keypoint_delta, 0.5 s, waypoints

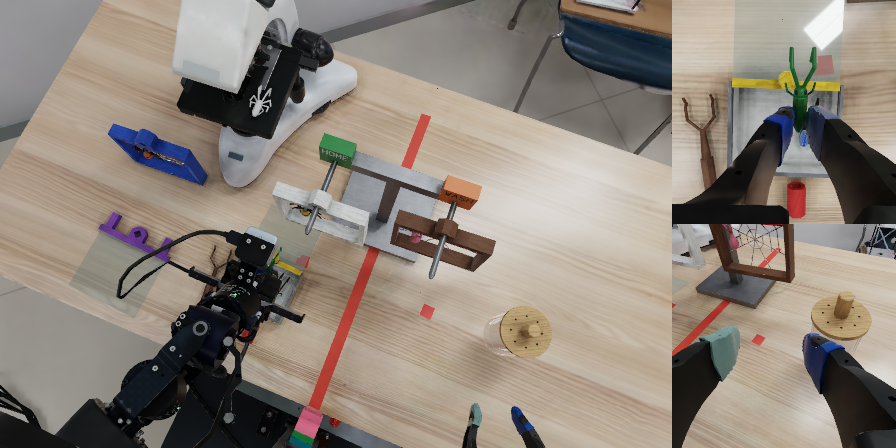R 196 649 -61, -3 25 97, 100 1 3, 42. L -100 739 129, 23 82 52, 92 -1 -40, 9. Camera 820, 0 96 26, 100 0 0

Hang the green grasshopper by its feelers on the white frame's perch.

R500500500504500500495500500 L537521465523393584531393579
